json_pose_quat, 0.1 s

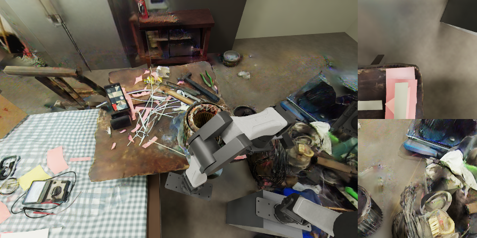R 310 -308 211, 70 -27 -66, -36 -93 1, 46. L 173 9 92, -3 -6 -100, -93 -36 5, 13. Camera -122 191 728, 51 15 -84, 27 -96 -1
{"right": {"position": [0.310, -0.308, 0.211], "rotation": [0.079, 0.896, -0.164, 0.406], "gripper": 0.046}, "left": {"position": [0.173, 0.009, 0.092], "rotation": [0.035, 0.824, -0.565, 0.005], "gripper": 0.013}}

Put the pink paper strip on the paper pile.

{"right": {"rotation": [0.078, 0.896, -0.163, 0.406]}, "left": {"position": [0.188, 0.011, 0.069], "rotation": [0.004, 0.812, -0.584, -0.001], "gripper": 0.009}}
